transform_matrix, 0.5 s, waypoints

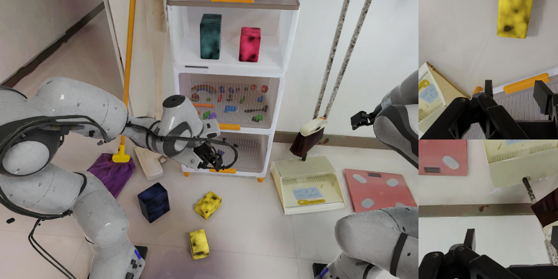R 350 -432 408, 50 1 -87, -1 100 0, 89. L 297 84 226, 15 -32 -93, 55 82 -19, 55. Camera -424 30 1002, 74 7 -66, 9 -100 1
right matrix: -0.866 -0.012 0.499 0.350 -0.011 1.000 0.006 -0.432 -0.499 0.000 -0.866 0.408; gripper: 0.089
left matrix: -0.823 0.547 0.153 0.297 0.482 0.816 -0.321 0.084 -0.300 -0.190 -0.935 0.226; gripper: 0.055

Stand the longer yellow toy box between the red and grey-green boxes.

right matrix: -0.867 -0.012 0.499 0.350 -0.010 1.000 0.007 -0.432 -0.499 0.001 -0.867 0.408
left matrix: -0.832 0.528 -0.171 0.270 0.555 0.790 -0.260 0.109 -0.002 -0.311 -0.950 0.089
